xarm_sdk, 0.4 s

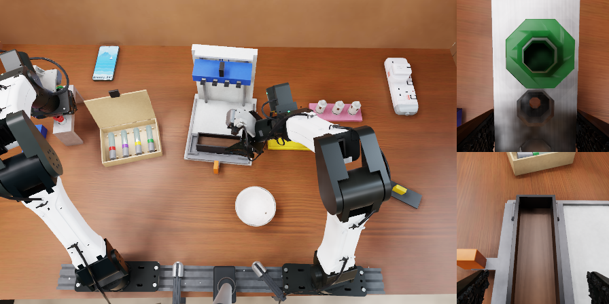R 363 -20 81, 7 81 -58, 100 -9 -1, 67. L 451 467 81, 34 5 -94, 17 -99 1, 50. Camera -44 -21 886, 41 1 -91, 1 -100 0
right.set_servo_cartesian([363.2, -19.6, 80.9, -179.2, -54.3, 84.1])
right.set_gripper_position(646)
left.set_servo_cartesian([451.4, 466.9, 81.1, 179.4, -20.0, 9.9])
left.set_gripper_position(483)

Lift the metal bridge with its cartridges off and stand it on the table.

right.set_servo_cartesian([363.8, -19.2, 83.4, -179.8, -54.4, 84.8])
right.set_gripper_position(651)
left.set_servo_cartesian([449.5, 468.5, 77.8, 179.4, -20.0, 10.4])
left.set_gripper_position(721)
